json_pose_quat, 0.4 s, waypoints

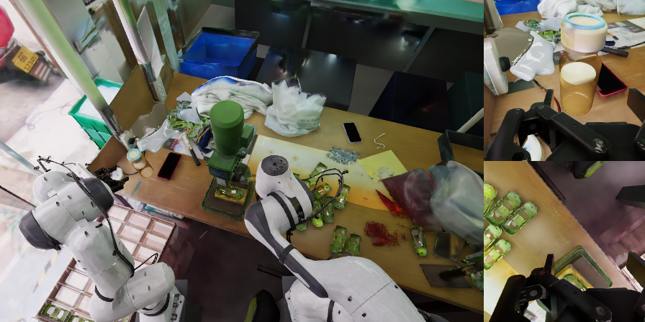R 242 -123 351, 0 0 -100, -51 86 0, 88. L 540 527 146, 70 -60 -38, -64 -76 1, 88. Camera -91 -37 1263, 52 -1 -86, -3 -100 -1
{"right": {"position": [0.242, -0.123, 0.351], "rotation": [0.001, 0.262, -0.965, -0.002], "gripper": 0.088}, "left": {"position": [0.540, 0.527, 0.146], "rotation": [0.195, 0.782, -0.283, 0.521], "gripper": 0.088}}

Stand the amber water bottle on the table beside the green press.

{"right": {"position": [0.241, -0.124, 0.351], "rotation": [0.001, 0.263, -0.965, -0.001]}, "left": {"position": [0.555, 0.516, 0.123], "rotation": [0.229, 0.699, -0.251, 0.630]}}
